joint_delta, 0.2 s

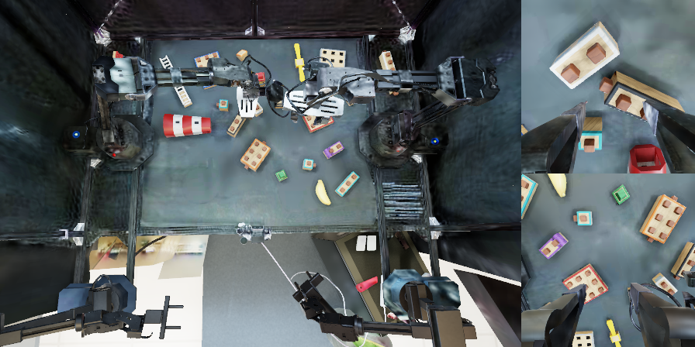R joints 0 -8 6 1 90 100, -6 -143 238, -1 3 -100, 17 99 2, 47. L joints 14 24 -3 0 70 13, 107 35 74, 0 2 -100, -100 1 0, 48. Camera -310 -5 1035, 19 -1 -98, -1 -100 1

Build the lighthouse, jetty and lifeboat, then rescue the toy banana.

R500500500501500500501 L506512468500515601506
